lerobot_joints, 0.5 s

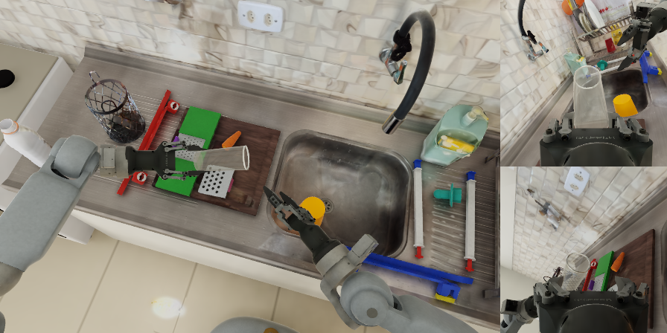R joints -18 49 -47 127 113 16 28, 444 120 303, 63 76 -17, 29 -43 -85, 84. L joints 67 -11 -22 -85 -54 -22 64, 485 301 280, 38 -88 -27, -89 -27 -37, 50. Camera 173 102 1025, 40 11 -91, 27 -96 0
{"right_j1.pos": -17.6, "right_j2.pos": 48.7, "right_j3.pos": -47.0, "right_j4.pos": 126.6, "right_j5.pos": 113.2, "right_j6.pos": 15.9, "right_j7.pos": 28.3, "right_grip.pos": 82, "left_j1.pos": 67.4, "left_j2.pos": -11.2, "left_j3.pos": -22.0, "left_j4.pos": -84.9, "left_j5.pos": -53.8, "left_j6.pos": -22.1, "left_j7.pos": 64.0, "left_grip.pos": 49}

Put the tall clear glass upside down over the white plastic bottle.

{"right_j1.pos": -17.6, "right_j2.pos": 48.7, "right_j3.pos": -46.9, "right_j4.pos": 126.7, "right_j5.pos": 113.2, "right_j6.pos": 16.0, "right_j7.pos": 28.3, "right_grip.pos": 83, "left_j1.pos": 44.6, "left_j2.pos": 3.8, "left_j3.pos": 3.1, "left_j4.pos": -87.5, "left_j5.pos": -55.4, "left_j6.pos": -17.0, "left_j7.pos": 60.0, "left_grip.pos": 9}
